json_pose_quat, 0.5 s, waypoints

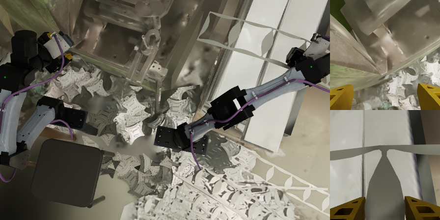R 351 -593 927, 65 -8 -76, -23 -97 -9, 36. L 205 216 968, 68 -17 -72, -58 -73 -36, 63. Camera -109 -204 1969, 17 3 -98, 20 -98 0
{"right": {"position": [0.351, -0.593, 0.927], "rotation": [0.003, -0.930, 0.124, -0.347], "gripper": 0.036}, "left": {"position": [0.205, 0.216, 0.968], "rotation": [0.056, -0.853, 0.362, -0.373], "gripper": 0.063}}

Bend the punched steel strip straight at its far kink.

{"right": {"position": [0.360, -0.615, 0.935], "rotation": [-0.124, -0.871, 0.335, -0.338], "gripper": 0.000}, "left": {"position": [0.206, 0.216, 0.968], "gripper": 0.064}}
